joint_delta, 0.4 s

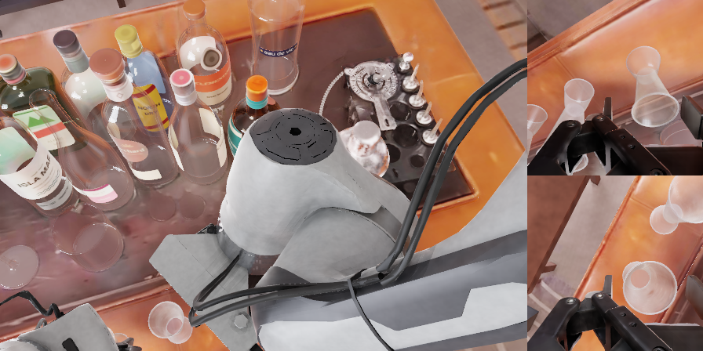R joints 23 16 33 -133 15 153 102, 283 8 101, -13 26 -96, 89 46 0, 69. L joints 10 -7 -66 -168 -21 181 -8, 281 186 80, 26 -15 -95, 48 88 -1, 65. Camera 153 -3 761, 40 -12 -91, -29 -96 0

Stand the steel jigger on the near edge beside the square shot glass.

R425413501522553363372501 L262325719505378315590501
